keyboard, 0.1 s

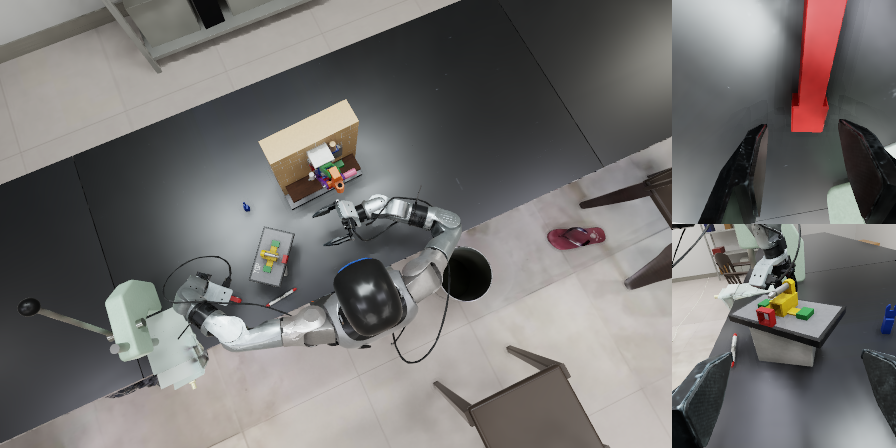R -50 1058 219, -92 12 -36, -35 12 93, 82. L -406 1162 72, -24 97 9, -34 1 -94, 42. Camera 1189, -1 98 22, 100 1 0

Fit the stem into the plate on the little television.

L> f2 w1
